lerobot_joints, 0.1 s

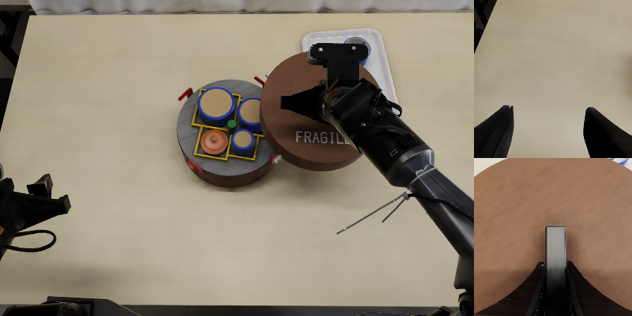R joints 29 91 -72 -21 47 41, 377 -147 212, 54 1 -84, 0 -100 -2, 14. L joints 4 35 -35 2 49 -2, 198 321 245, 73 11 -67, 14 -99 -1, 55. Camera 8 -16 849, 37 3 -93, 3 -100 -1
{"right_j1.pos": 29.2, "right_j2.pos": 90.7, "right_j3.pos": -72.4, "right_j4.pos": -20.6, "right_j5.pos": 47.2, "right_j6.pos": 41.5, "right_grip.pos": 14, "left_j1.pos": 4.2, "left_j2.pos": 35.1, "left_j3.pos": -35.4, "left_j4.pos": 2.0, "left_j5.pos": 48.8, "left_j6.pos": -2.5, "left_grip.pos": 55}

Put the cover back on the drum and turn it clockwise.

{"right_j1.pos": 37.1, "right_j2.pos": 97.5, "right_j3.pos": -82.8, "right_j4.pos": -16.6, "right_j5.pos": 50.6, "right_j6.pos": 33.2, "right_grip.pos": 0, "left_j1.pos": 4.2, "left_j2.pos": 35.1, "left_j3.pos": -35.4, "left_j4.pos": 2.0, "left_j5.pos": 48.8, "left_j6.pos": -2.5, "left_grip.pos": 55}
